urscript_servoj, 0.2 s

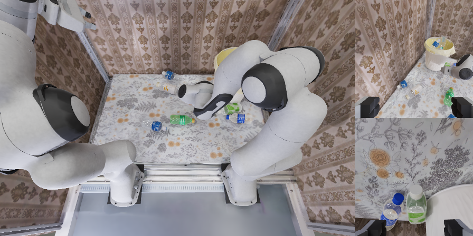R joints 11 11 20 -145 -56 123 18, 381 -189 122, 16 -66 -73, 97 22 1, 59. L joints 17 -20 5 -112 -47 95 133, 478 354 600, 34 -66 -66, -89 -46 1, 77. Camera -169 6 952, 49 2 -87, 0 -100 -3
servoj([0.1912, 0.1898, 0.3440, -2.5260, -0.9764, 2.1404, 0.3217]) # right
rq_move(62) # right
servoj([0.3050, -0.3433, 0.0887, -1.9509, -0.8156, 1.6628, 2.3211]) # left
rq_move(4) # left

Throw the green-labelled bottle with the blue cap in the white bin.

servoj([0.1933, 0.1890, 0.3382, -2.5233, -1.0052, 2.1150, 0.3060]) # right
rq_move(59) # right
rq_move(1) # left
